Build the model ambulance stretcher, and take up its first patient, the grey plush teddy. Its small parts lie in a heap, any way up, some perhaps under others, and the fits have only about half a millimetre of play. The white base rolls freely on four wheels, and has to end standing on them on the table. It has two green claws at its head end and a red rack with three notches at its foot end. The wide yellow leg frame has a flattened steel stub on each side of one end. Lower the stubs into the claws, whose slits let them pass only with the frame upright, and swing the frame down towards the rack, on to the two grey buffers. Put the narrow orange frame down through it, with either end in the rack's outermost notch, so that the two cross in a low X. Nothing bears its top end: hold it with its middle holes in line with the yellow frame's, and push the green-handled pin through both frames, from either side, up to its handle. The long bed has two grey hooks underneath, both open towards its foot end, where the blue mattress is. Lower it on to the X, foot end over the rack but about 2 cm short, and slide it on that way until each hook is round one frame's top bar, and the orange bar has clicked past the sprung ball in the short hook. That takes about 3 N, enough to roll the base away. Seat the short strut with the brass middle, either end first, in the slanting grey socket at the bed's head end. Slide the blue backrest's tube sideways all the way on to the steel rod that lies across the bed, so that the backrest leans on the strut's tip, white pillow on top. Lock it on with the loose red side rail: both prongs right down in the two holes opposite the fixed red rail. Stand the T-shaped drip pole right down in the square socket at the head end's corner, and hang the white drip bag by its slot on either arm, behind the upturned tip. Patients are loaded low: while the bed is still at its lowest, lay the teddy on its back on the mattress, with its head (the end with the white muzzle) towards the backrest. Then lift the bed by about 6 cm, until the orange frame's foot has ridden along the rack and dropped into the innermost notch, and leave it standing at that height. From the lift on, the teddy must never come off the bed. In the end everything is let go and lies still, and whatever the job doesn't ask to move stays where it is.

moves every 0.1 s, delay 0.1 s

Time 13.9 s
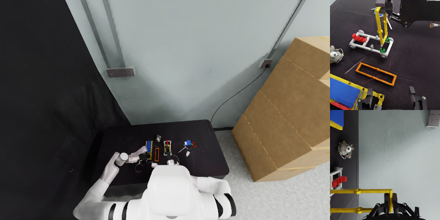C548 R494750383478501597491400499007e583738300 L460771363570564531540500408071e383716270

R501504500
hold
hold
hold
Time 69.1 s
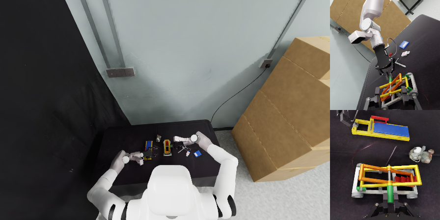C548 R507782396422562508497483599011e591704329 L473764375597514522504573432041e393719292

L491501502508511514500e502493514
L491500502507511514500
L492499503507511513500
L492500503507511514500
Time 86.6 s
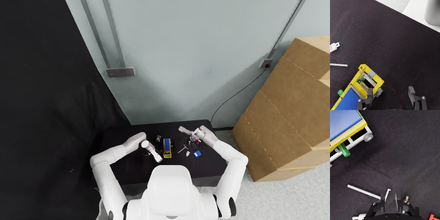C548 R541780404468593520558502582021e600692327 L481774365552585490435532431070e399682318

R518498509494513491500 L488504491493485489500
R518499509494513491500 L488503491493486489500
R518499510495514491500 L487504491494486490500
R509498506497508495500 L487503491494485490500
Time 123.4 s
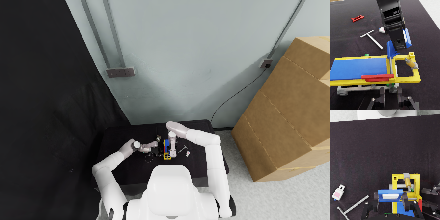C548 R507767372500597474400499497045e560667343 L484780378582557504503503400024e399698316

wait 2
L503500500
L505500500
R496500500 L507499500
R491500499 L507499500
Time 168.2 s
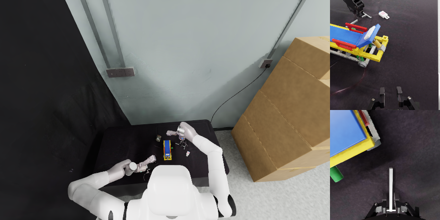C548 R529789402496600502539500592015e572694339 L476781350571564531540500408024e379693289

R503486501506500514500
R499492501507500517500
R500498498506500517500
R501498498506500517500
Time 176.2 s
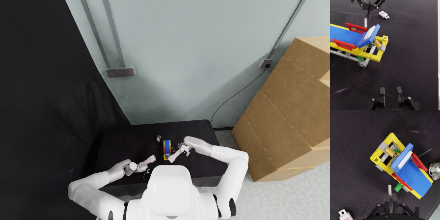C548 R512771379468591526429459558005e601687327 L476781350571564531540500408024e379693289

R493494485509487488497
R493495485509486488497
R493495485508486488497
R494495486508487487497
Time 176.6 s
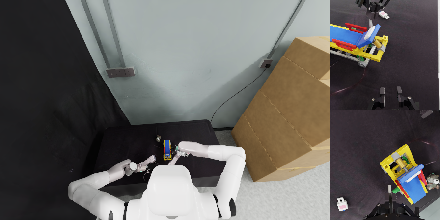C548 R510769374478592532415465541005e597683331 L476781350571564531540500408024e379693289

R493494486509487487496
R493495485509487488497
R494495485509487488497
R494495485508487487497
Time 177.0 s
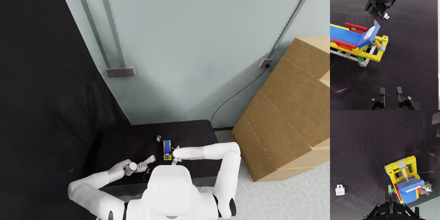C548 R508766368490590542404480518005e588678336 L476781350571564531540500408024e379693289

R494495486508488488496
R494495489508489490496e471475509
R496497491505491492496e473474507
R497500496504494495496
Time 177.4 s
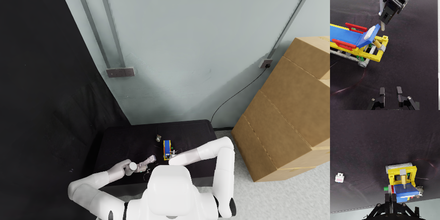C548 R506764364496587549400494502005e579672340 L476781350571564531540500408024e379693289

R498505497502497497497
R498507496501497497497e482491503
R498507497502498497497e480488503
R498506500503497497497
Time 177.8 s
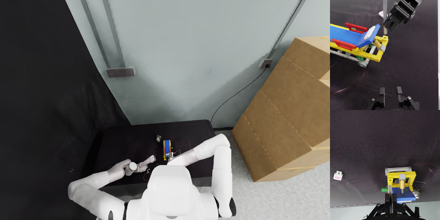C548 R505766362497586552400497499005e574668341 L476781350571564531540500408024e379693289

R499504499501498498497
hold
Re494494500
Re494494500
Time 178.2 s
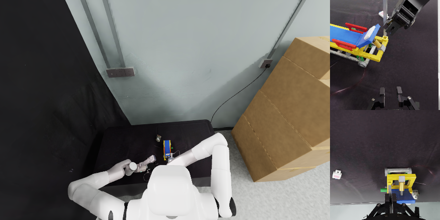C548 R504767362497586552400499497005e570667341 L476781350571564531540500408024e379693289

hold
hold
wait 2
R501503500
R501505501
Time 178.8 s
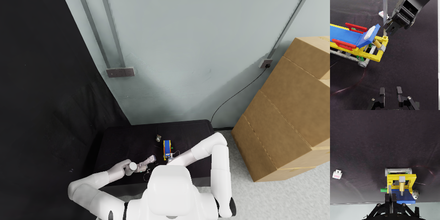C548 R504767362498585552400499497005e569666341 L476781350571564531540500408024e379693289

R500505500
R500503500e493496500
R499503500e493494500
hold
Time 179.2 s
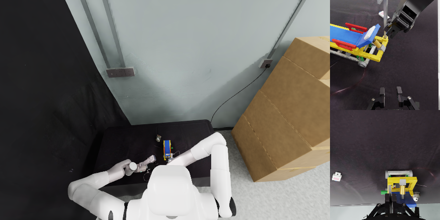C548 R504769362498585552400499497005e568666341 L476781350571564531540500408024e379693289

R500502500
R500502500
R499503499
R499503498
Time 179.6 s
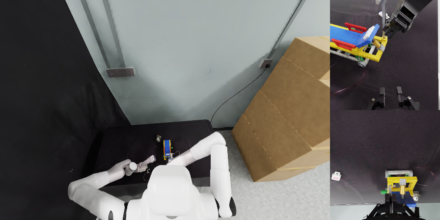C548 R504769363498585553400499497005e567665342 L476781350571564531540500408024e379693289

R499504498
R500504498
R500503498
R501502499
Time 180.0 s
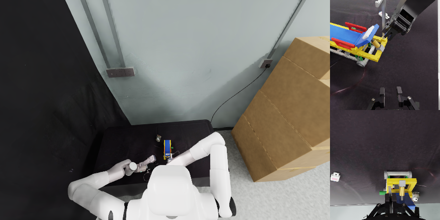C548 R504770363498585553400499497005e567666342 L476781350571564531540500408024e379693289

hold
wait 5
R500502499
R500504500
R500505500
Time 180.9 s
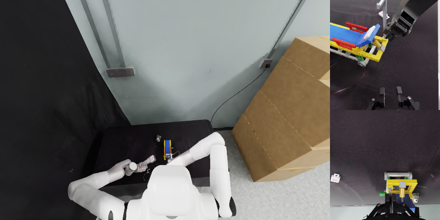C548 R504771362498585552400499497005e567666342 L476781350571564531540500408024e379693289

R500504501
R499503501
R499502501
hold
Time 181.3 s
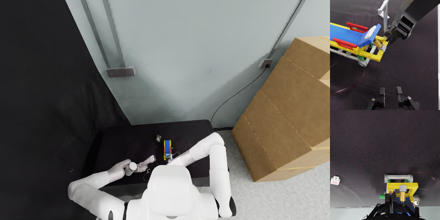C548 R504773362498585552400499497005e566667342 L476781350571564531540500408024e379693289

R499501500
hold
hold
hold
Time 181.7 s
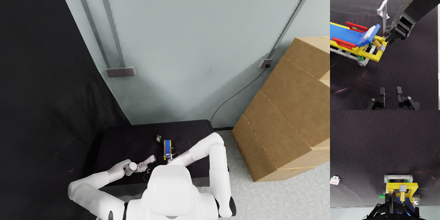C548 R504773362498585552400499497005e566667342 L476781350571564531540500408024e379693289

hold
hold
hold
hold
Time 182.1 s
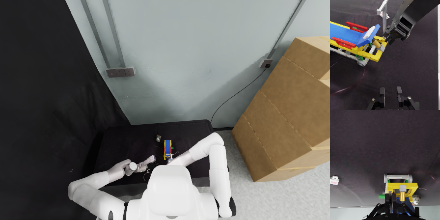C548 R504773362498585552400499497005e566667342 L476781350571564531540500408024e379693289

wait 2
R501501500500500500530
R501501500500500500530
R500499501500500500522
R498498502501500500505
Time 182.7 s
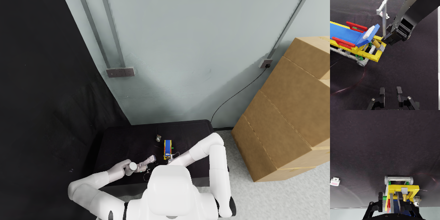C548 R504774362498585552400500497033e566668342 L476781350571564531540500408024e379693289

R499498502
hold
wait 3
R500494497 L509493501503500494500
R500488493 L517486501505500488500
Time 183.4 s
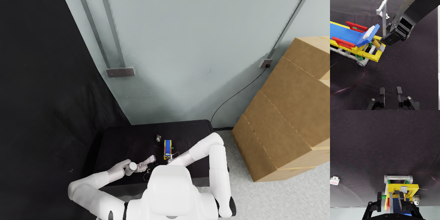C548 R504772362498585553400500497033e567667342 L478779350573560532540500408024e379693289

R508485483496503501500 L518486501506500487500
R517485476493506501500 L519486502506499487500
R512491485496504501500 L511493501503500492500
R516498488494506502500 L511493500503500492500
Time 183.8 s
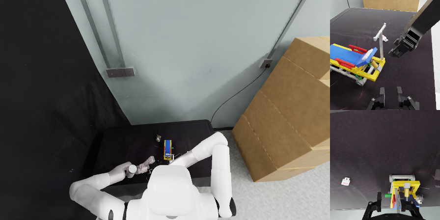C548 R508767355500588548400499502033e572664340 L485774350582545535540500408024e380696289

R527502484490510502500e526494493 L515487503506500489500
R520502489492507501500e518493494 L512493500504500492500
R521503501492507501500 L504500500
R528507506489511502500
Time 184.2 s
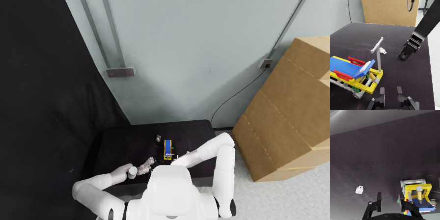C548 R517768351503593536401498513033e581663337 L489771351586534538540500408024e381698290

R532508515489513502500
R530510519489511502500
R522508516493509502500
R520508519494508501500
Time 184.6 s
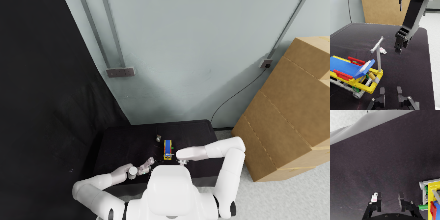C548 R529771357504597522404497529033e592664333 L489771351586534538540500408024e381699290

R520510521491508501500
R522510526492509502500
R518510528494507502500
R516510529495507501500
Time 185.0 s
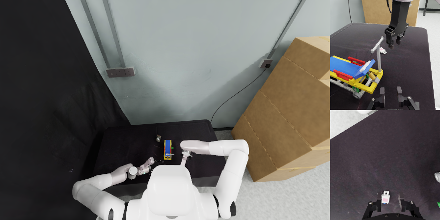C548 R537775366504599510408499538033e595667332 L489771351586534538540500408024e381699290

R514509528495506501500
R508506517497503501500
R506505514498503500500
R504505513497503501500
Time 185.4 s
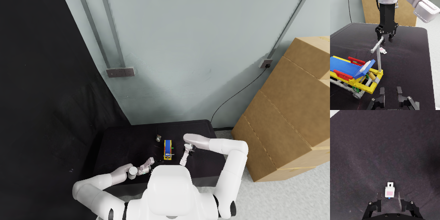C548 R541778374503600505410501544033e595669332 L489771351586534538540500408024e381699290

R505504514497503501500
R505504511
R503504509498501500500
R502503507
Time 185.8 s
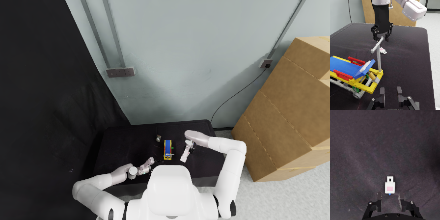C548 R544779379502600502412501547033e593671333 L489771351586534538540500408024e381699290

R502502506499501500500
R502503505499502500500
R502503505
R501502504498501500500
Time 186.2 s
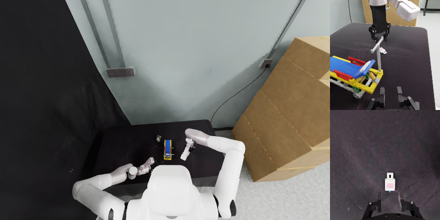C548 R545780382503600501413502548033e592672334 L489771351586534538540500408024e381699290

R500501502
hold
hold
hold
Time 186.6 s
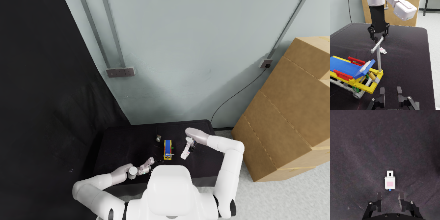C548 R545780382503600499413503549033e591673335 L489771351586534538540500408024e381699290

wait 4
R500510500500500501500
R500518500
R501520499501499501500
R501513499
R502510499
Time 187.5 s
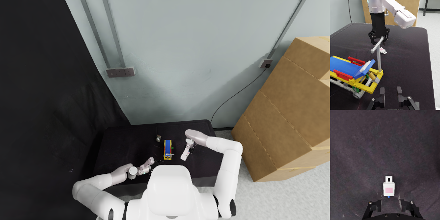C548 R545786382501600500412501548033e590675335 L489771351586534538540500408024e381699290

R501509501
R501509500
R501509500
R501507501
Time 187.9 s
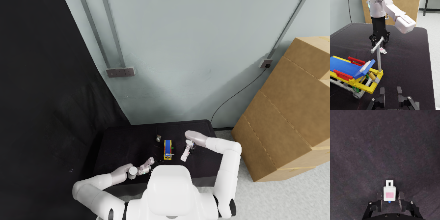C548 R545790382501600500412501548033e589677336 L489771351586534538540500408024e381699290

R501507501
R501508501
R501506500
R501503499
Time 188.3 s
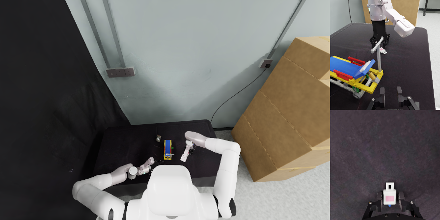C548 R545792382501600500413501548033e589679336 L489771351586534538540500408024e381699290

Re503504499
hold
hold
hold
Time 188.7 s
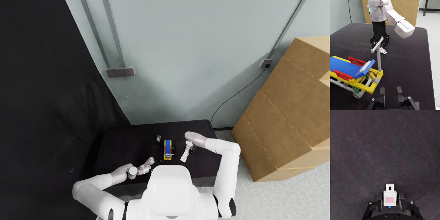C548 R545792382501600500412501548033e589680336 L489771351586534538540500408024e381699290

hold
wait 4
R500500500500500500478
R500500500500500500478
R500500500500500500486
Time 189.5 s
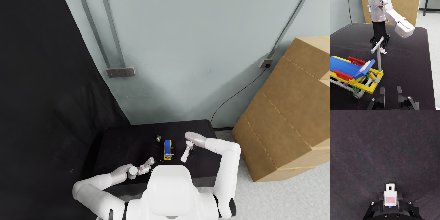C548 R545792382501600500412501548023e589679336 L489771351586534538540500408024e381699290

R500500500500500500490
R500500500500500500490
R500500500500500500490
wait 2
R500494500
R500487500
R500477501
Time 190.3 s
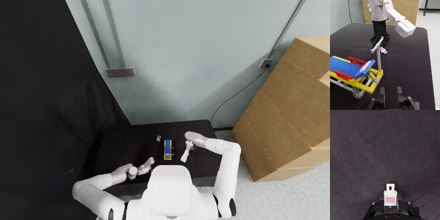C548 R545790382501600500412501548023e590678335 L489771351586534538540500408024e381699290

R500470501
R499480502
R499493502
hold
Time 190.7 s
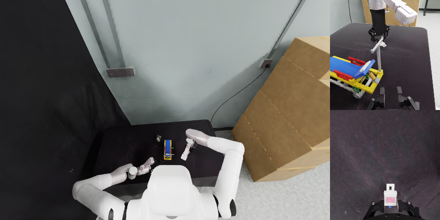C548 R545783382501600501412500548023e592675334 L489771351586534538540500408024e381699290

hold
R495497496496504506490
R491494493492507512490
R492492496492508514490
R491492496492509514490
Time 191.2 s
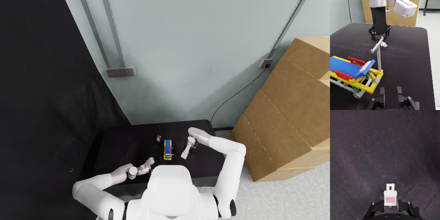C548 R542781380489599493416495554023e595675333 L489771351586534538540500408024e381699290

R491492495492509514490
R491492495492508514490
R491493495492508514490
R491493496492509513490
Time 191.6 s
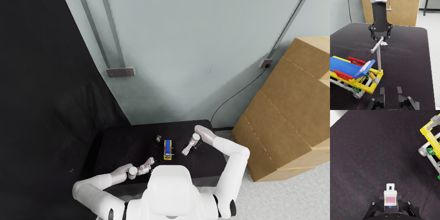C548 R537777377464592483426484566023e599679330 L489771351586534538540500408024e381699290

R492493495491509513490
R492492495491508514490
R492493495492508514490
R492493494492508513490
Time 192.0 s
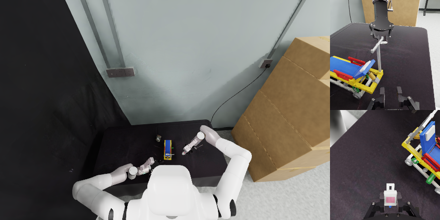C548 R533774374444580478439478576023e602682327 L489771351586534538540500408024e381699290

R492493494491508513490
R492493494492508513490
R492494494492509513490
R492493494491509514490
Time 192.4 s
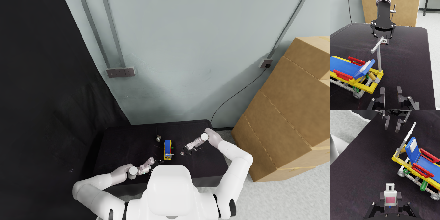C548 R528770371427564477453477586023e604687325 L489771351586534538540500408024e381699290

R492493494491508514490
R492494494492508513490
R492494494492508513490
R492493494491508514490
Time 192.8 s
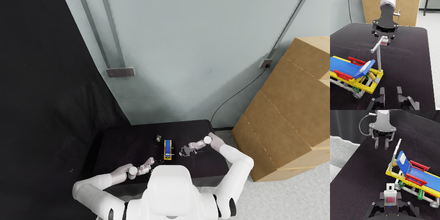C548 R524766369413544480469480593023e606692322 L489771351586534538540500408024e381699290

R492494493491508514490
R492494493492508513490
R491493493491508513490
R490493494491508514490
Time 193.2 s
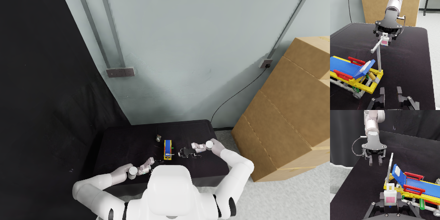C548 R521763367404526486482486597023e607697319 L489771351586534538540500408024e381699290

R491494492491508514490
R490494491491508514490
R490496494495505509490
R492500497498502503490
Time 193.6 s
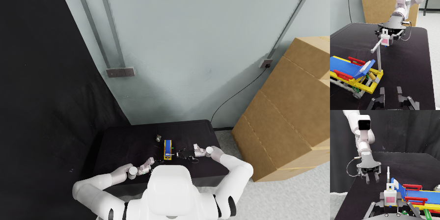C548 R516760364400504496495496600023e607702317 L489771351586534538540500408024e381699290

R491499500499501502490
R491499499
R491499499499501502490
R491500499
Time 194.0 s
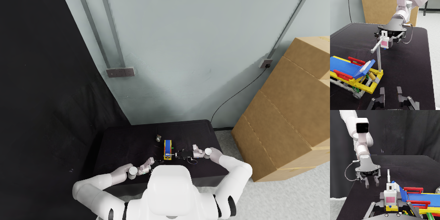C548 R514760364400502497497497600023e607703317 L489771351586534538540500408024e381699290

R494500499
R497499499
hold
hold
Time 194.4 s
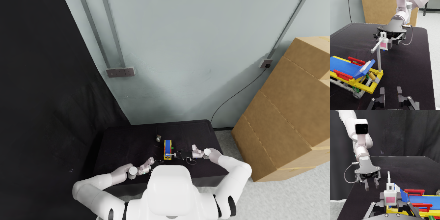C548 R512760364400501497497497600023e606704317 L489771351586534538540500408024e381699290

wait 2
R499501500
R499502500
R498501499
R498501499
R498501499
R498501499
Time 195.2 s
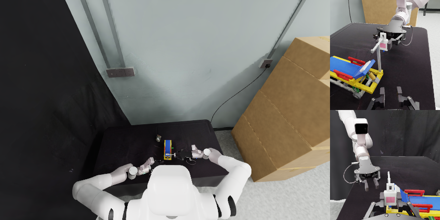C548 R512760364400501497497497600023e606704317 L489771351586534538540500408024e381699290

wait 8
R499500500
R498500500
R498500500
R498500500
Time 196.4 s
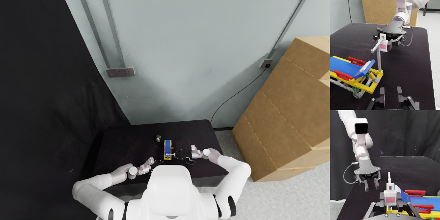C548 R511760364400501497497497600023e606704317 L489771351586534538540500408024e381699290

hold
R498500500
R498500500
R498500500
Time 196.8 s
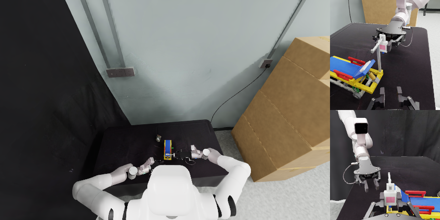C548 R510760364400501497497497600023e606704317 L489771351586534538540500408024e381699290

R498500500
hold
hold
hold
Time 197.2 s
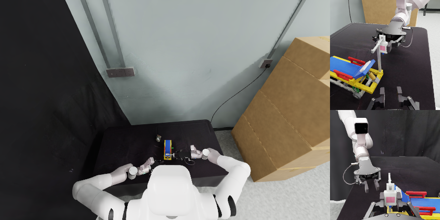C548 R509760363400501497497497600023e605704317 L489771351586534538540500408024e381699290

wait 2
R498500501
R496501500
R497502500
R499503500
R500503500
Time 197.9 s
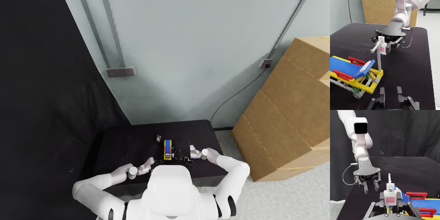C548 R508761364400501497497497600023e605705318 L489771351586534538540500408024e381699290

R501501500
hold
hold
R501500500500500501514 L500500500500500500536
R501501500500500501510 L500500500500500500536
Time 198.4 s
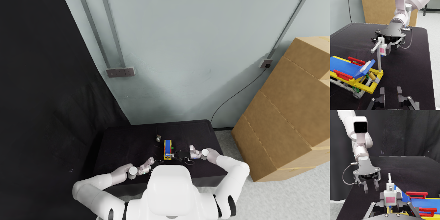C548 R508761363400501497497497600025e605705318 L489771351586534538540500408035e381699290

R500500501500500500507 L500500500500500500524
L500500500500500500507
hold
hold
